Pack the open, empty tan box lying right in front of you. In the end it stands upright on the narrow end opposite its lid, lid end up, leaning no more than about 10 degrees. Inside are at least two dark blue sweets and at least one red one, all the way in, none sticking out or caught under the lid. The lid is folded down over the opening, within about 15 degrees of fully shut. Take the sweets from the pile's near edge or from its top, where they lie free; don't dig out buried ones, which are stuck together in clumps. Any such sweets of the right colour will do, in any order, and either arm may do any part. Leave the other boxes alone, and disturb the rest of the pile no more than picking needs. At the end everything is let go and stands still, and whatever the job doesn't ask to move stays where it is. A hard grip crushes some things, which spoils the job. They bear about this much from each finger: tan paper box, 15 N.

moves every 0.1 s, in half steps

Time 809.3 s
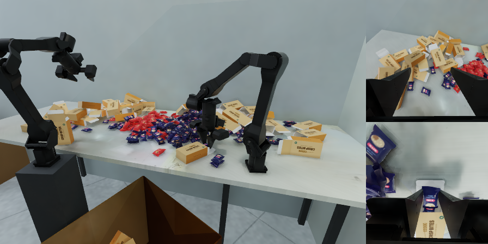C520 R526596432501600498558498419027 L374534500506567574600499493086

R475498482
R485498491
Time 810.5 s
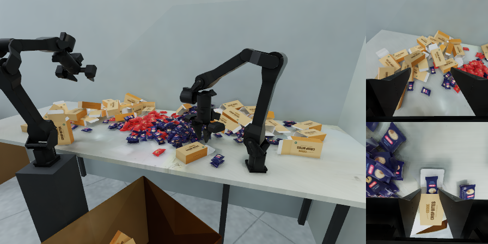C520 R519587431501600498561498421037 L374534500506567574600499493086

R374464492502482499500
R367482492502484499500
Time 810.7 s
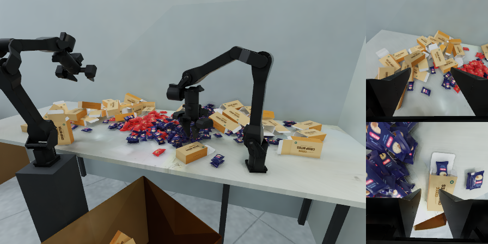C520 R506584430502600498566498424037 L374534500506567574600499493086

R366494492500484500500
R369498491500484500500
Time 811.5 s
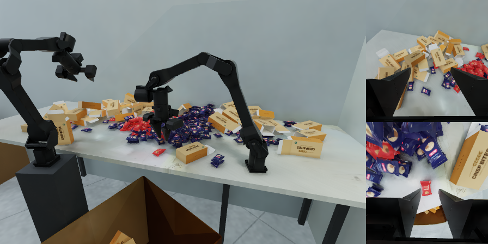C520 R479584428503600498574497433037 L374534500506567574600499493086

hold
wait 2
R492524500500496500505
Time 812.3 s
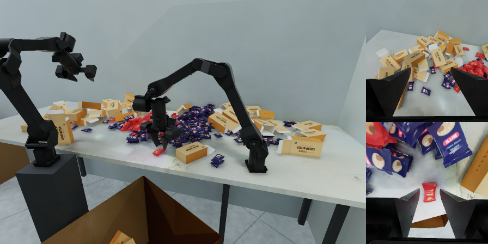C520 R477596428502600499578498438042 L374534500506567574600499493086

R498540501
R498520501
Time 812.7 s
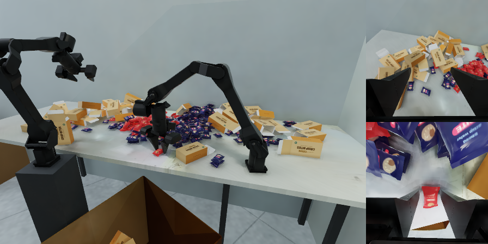C520 R477600428502600499579497438042 L374534500506567574600499493086

hold
R501500502500500500480
R500500500500500500480
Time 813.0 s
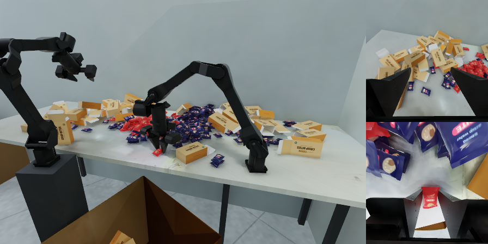C520 R477600428502600498579497438028 L374534500506567574600499493086

R500500500500500500493
hold
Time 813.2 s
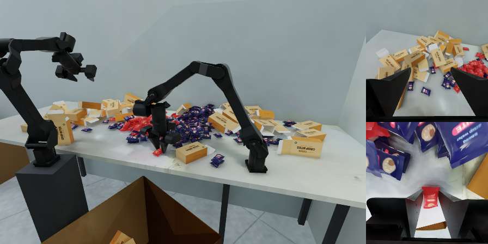C520 R477600428502600498579497438027 L374534500506567574600499493086

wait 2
R504470501500500500506
R507440502
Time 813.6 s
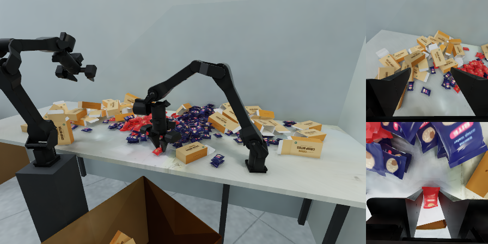C520 R477596428502600499579498438027 L374534500506567574600499493086

R541418508500508500500
R578416514500514500500
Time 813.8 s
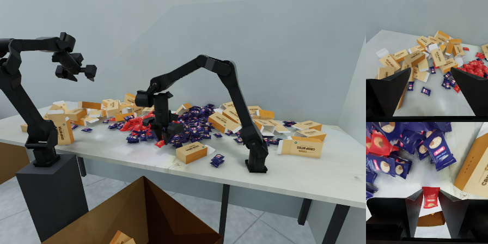C520 R482588429502600498577498436027 L374534500506567574600499493086

R613440520500520500500
R627472520500522500500
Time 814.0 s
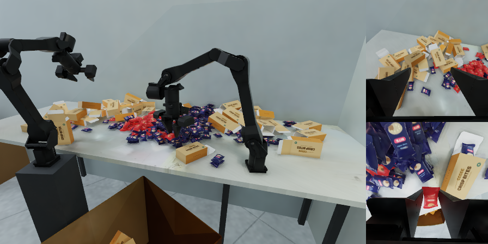C520 R494582431502600498572497431027 L374534500506567574600499493086

R634502522500524500500
R634514522500522500500
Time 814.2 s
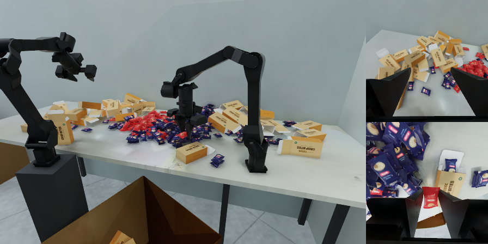C520 R507582433502600498566497425027 L374534500506567574600499493086

R627520520500518500500
R621518518500514500500
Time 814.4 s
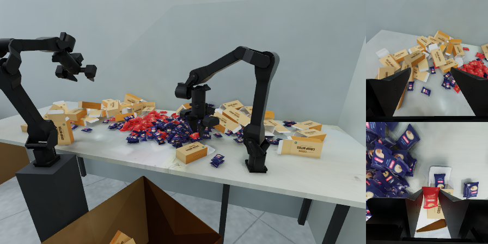C520 R520584435502600498561497421027 L374534500506567574600499493086

R604526516501508502500
R593536515500506500500
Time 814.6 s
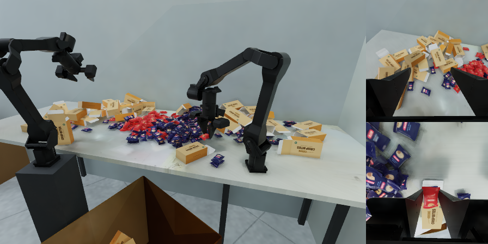C520 R530587437501600498559498419027 L374534500506567574600499493086

R552546507
R517552502
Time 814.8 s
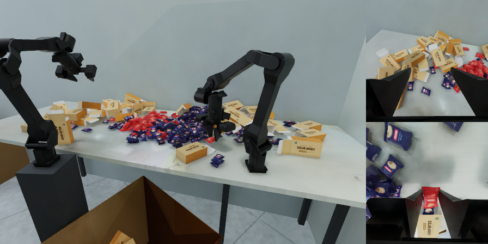C520 R534592437501600498559498419027 L374534500506567574600499493086

R498534501
R500512500
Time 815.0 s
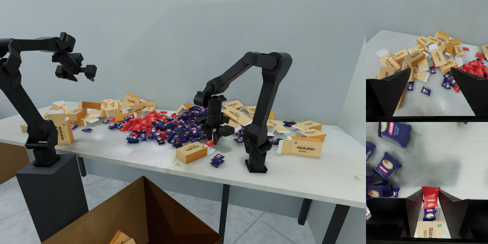C520 R534595438501600498559498419027 L374534500506567574600499493086

hold
hold
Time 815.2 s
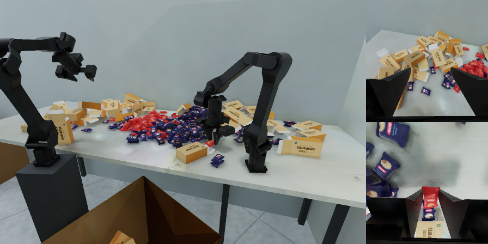C520 R534595437501600498559498419027 L374534500506567574600499493086

hold
hold
R499508502
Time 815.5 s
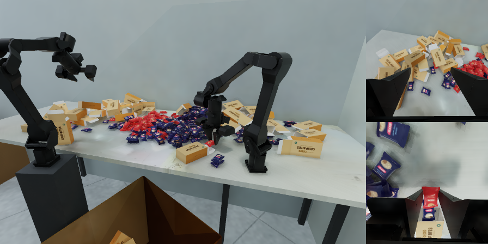C520 R534595437501600498559498419027 L374534500506567574600499493086

R496516501501500502500
R485512491
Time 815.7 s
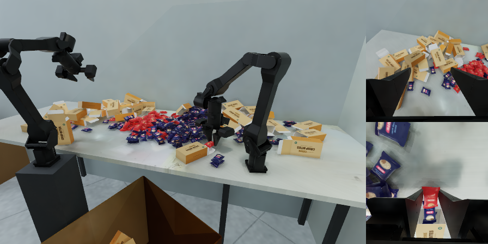C520 R533596437500600498559498419027 L374534500506567574600499493086

R475502484
R472500479
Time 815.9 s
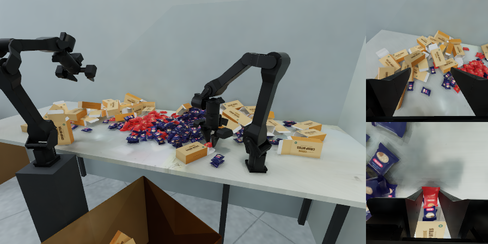C520 R531596435500600498559498419027 L374534500506567574600499493086

R472500481
R472498481
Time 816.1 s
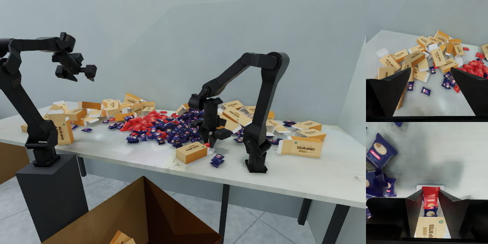C520 R528596434501600498559498419027 L374534500506567574600499493086

R470498481
R472498481
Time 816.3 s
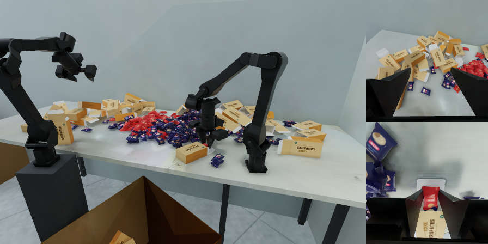C520 R526596432501600499559498419027 L374534500506567574600499493086

R476500481
R487500489
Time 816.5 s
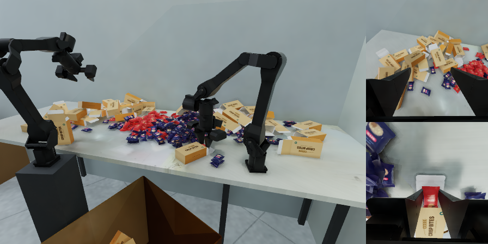C520 R524596430501600499559498419027 L374534500506567574600499493086

R495500497
hold
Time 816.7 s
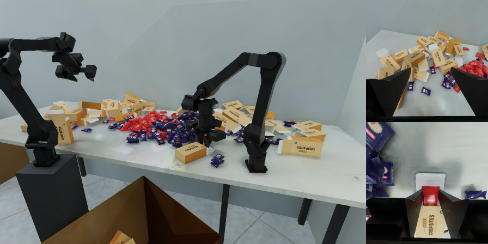C520 R523596430501600498559498419027 L374534500506567574600499493086

hold
hold
R500500500500500500514
